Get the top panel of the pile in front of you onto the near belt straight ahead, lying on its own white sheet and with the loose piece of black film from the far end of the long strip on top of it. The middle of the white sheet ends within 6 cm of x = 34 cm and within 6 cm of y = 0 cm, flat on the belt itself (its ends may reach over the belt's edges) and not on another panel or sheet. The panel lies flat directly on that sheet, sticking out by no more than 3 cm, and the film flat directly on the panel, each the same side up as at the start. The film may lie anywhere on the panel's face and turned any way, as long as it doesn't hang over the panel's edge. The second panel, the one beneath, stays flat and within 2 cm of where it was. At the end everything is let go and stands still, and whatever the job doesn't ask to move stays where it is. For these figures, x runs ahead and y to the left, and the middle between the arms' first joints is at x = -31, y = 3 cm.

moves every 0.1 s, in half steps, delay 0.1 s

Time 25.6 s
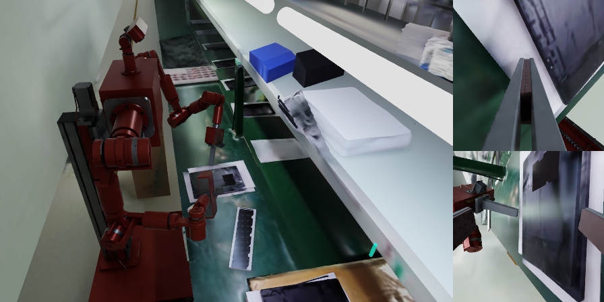C534 R487720506514536592511592462093e411707438 L480732551486585449477447419000e443700622

L498506500
R500502500 L500506500
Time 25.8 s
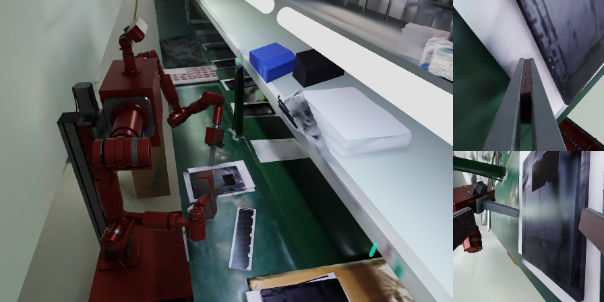C534 R487720506515536592511592462093e411707438 L480732551486585449477447419000e442700622

R500504502 L500506500e502498512
Re496500489 L500504500e502498512
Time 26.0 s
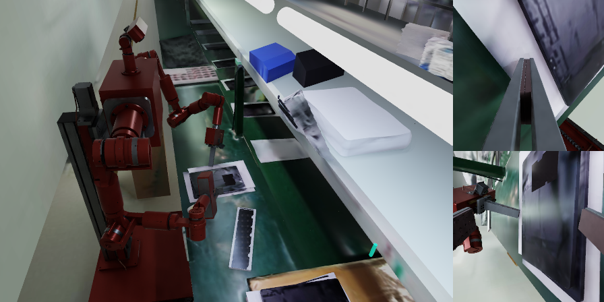C534 R487721506515536592511592462093e411707438 L480733551486585449477447419000e442700623

Re496500487 L500504502
R500504500 L500504500
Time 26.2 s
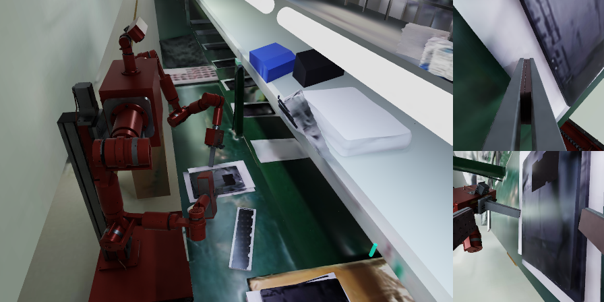C534 R487721506515536592511592462093e411708437 L480734551486585449477447419000e442700624

R500504502 L500504500
R502502502 L500506500
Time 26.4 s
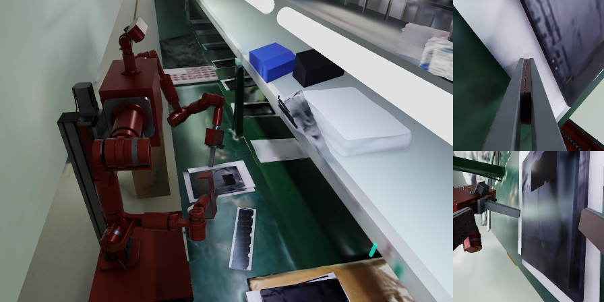C534 R487721506515536592511592462093e410708437 L480734551486585449477447419000e442700624

R502502502 L500506500
R500502502 L500506500
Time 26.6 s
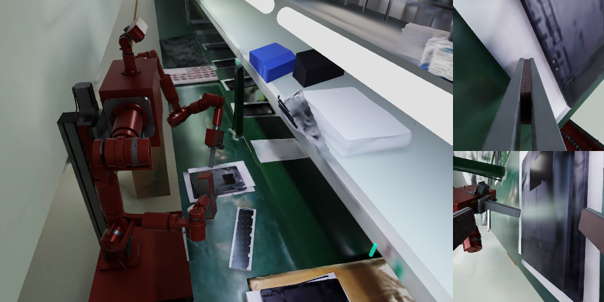C534 R487721506515536592511592462093e410708437 L480734551486585449477447419000e442700624

R500504502 L500506500
R500504502 L500506500
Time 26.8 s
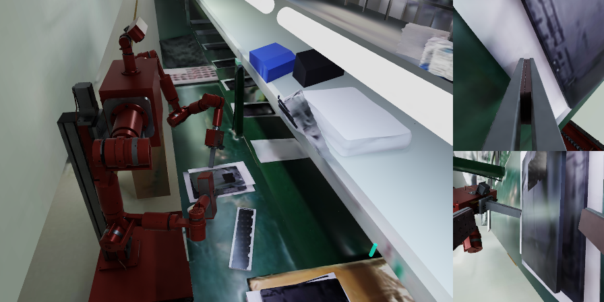C534 R487721506515536592511592462093e410708437 L480735551486585449477447419000e442700624

hold
hold
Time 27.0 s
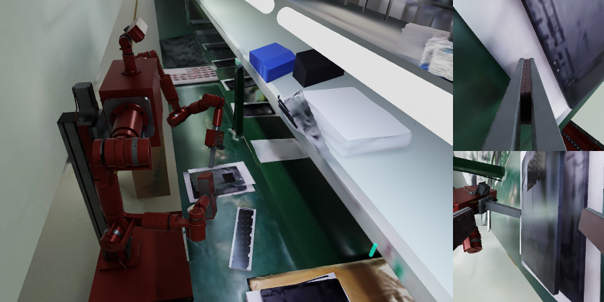C534 R487722506515536592511592462093e410708437 L480735551486584448476446419000e442700624

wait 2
R499500508
R498500516
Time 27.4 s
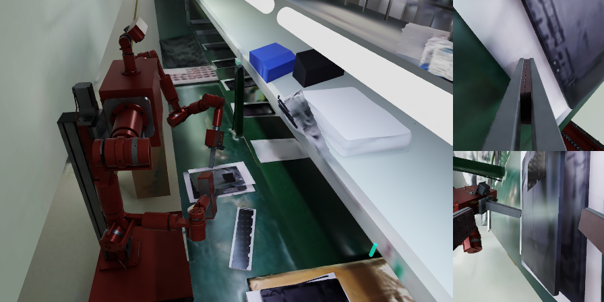C534 R487722507515536592511592462093e410707437 L480735551486584448476446419000e442700624

R499502520
R503500521
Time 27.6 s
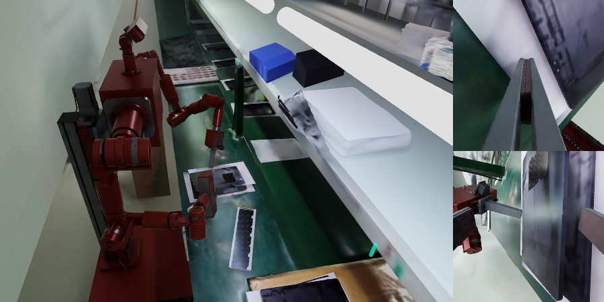C534 R487722509515536592511592462093e410707438 L480735551486584448476446419000e442700624

R503500523
R502500525
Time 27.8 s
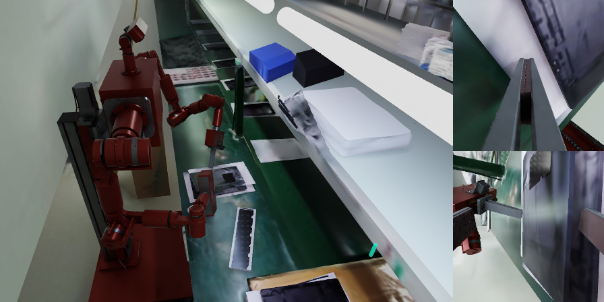C534 R487722511515536592511592462093e410707440 L480735551486584448476446419000e442700624

R504498525e502502498
R504500525e503502494
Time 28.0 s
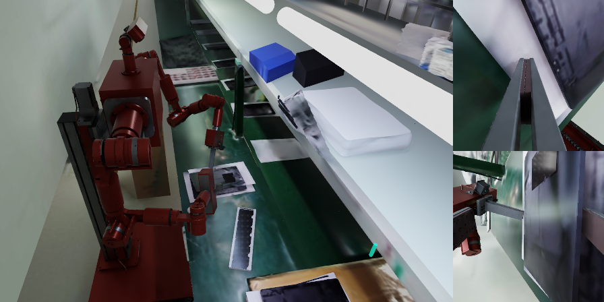C534 R487722514514536592511592462093e410707441 L480735551486584448476446419000e442700624

R501502522
R501500522
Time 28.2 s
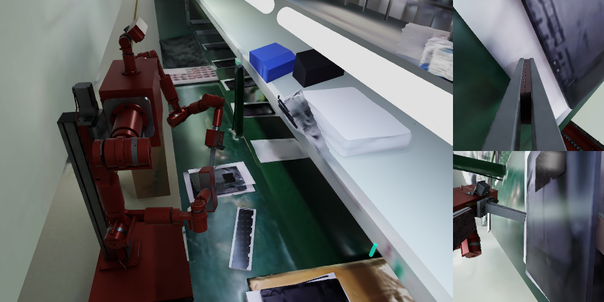C534 R487722516515536592511592462093e411707441 L480735551486584448476446419000e442700624

R503500510502502502483 L500494502
R502500498506502503483 L500486502
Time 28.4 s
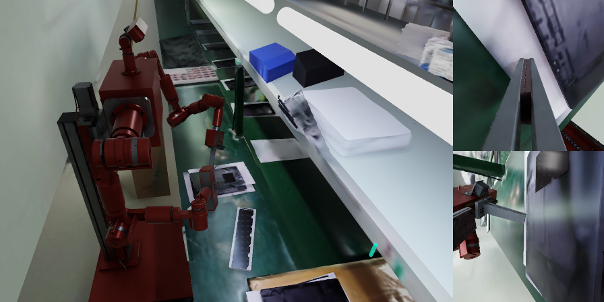C534 R488723518515536592511592462089e411707441 L480735551486584448476446419000e442700624

R501500494506500501475e503504478 L502478502
R503500494504500501480e506504475 L502474502
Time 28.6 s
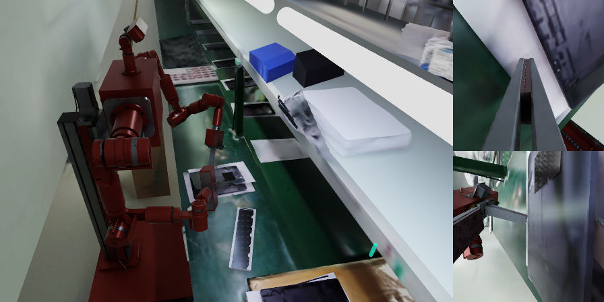C534 R488722518515534593510593464073e411707441 L480734551485585449477447418000e442700624

R503500496502500500492 L502482500
R500500498502500500480 L502482502
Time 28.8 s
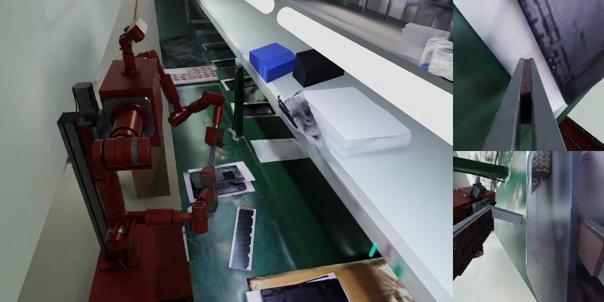C534 R488722517515533593510593465061e411708439 L480732552485585449477447418000e444699624

R500500498502500500481 L503476505e517488511
R500500498502500500492 L503472505e519486511
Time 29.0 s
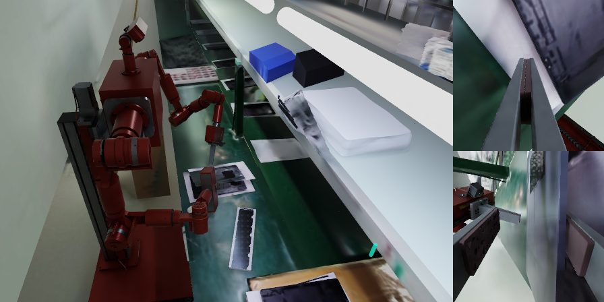C534 R488722517515533593509594466047e411708438 L480729552485585449477447418000e445698624

L501482504
R500500498502500500481 L503482505500500500519
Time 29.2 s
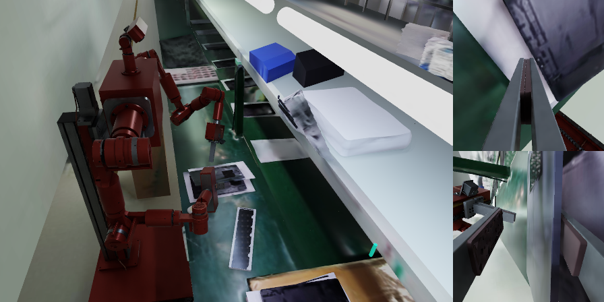C534 R488722518514532594509594467043e411708438 L481727552485585449477447419000e447697625

R500502498504500503481 L505476507500500500519
R500502498504500503492 L507474507500500500509
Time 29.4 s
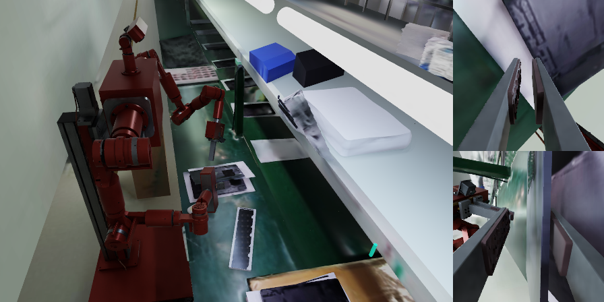C534 R488722517514531594509594467029e411708438 L481725553485585449477447418014e448696625

Re502502488 L505480505
R500500498504500501475e502502488 L505480507500500500519
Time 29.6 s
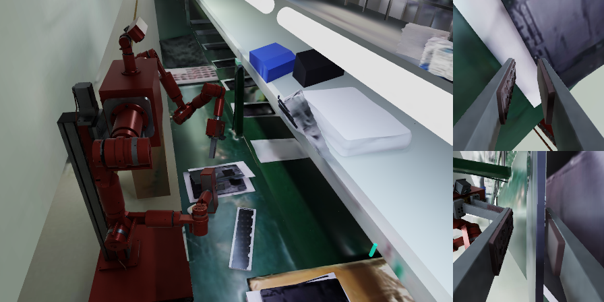C534 R488722517514531594509594468025e411708438 L482722554485585449477447418019e449695625

R500502498504500501475 L507476509500500500519
R500502498504500501491 L507474509500500500505
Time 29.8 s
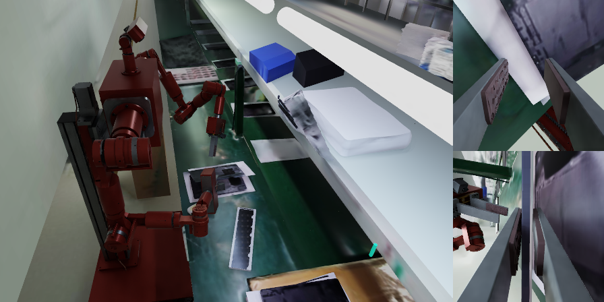C534 R488722517514530594508595469008e411708437 L482720555485585449477447418035e450694625

R500502498502500500494 L505480507
R500500500502500500494 L507482507500500500519
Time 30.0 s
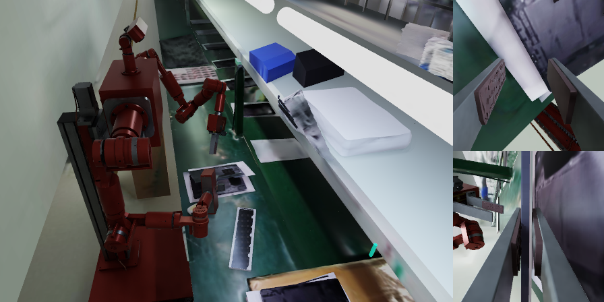C534 R489723517514529595508595470007e411708437 L483717555485585449477447418038e452693626

R500498500502500500494 L509480509500500500519
R500496500 L507480509500500500506
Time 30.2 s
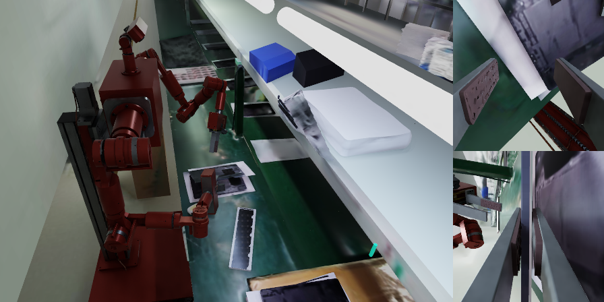C534 R489723517514529595508595470007e411708437 L484715556485585449477447418054e453692626

L505484507
R500486500 L507484509500500500518e512486514
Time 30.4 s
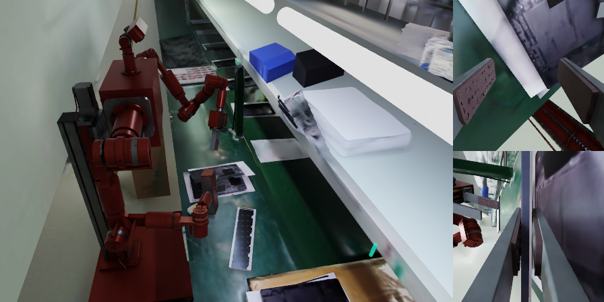C534 R489723517514529595508595470007e411708437 L484713557485585449477447418057e454691626

R500476500 L508478511500500500518e516484516
R500482500 L507484509500500500505
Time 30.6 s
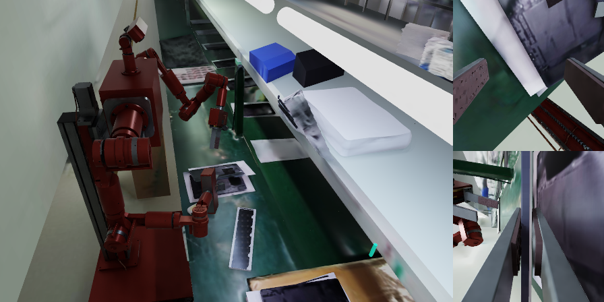C534 R489721517515529595508595470007e411708437 L485711558485585449477447419072e456689627

R500488500 L503494505500500500519
R500488500 L502498502500500500519
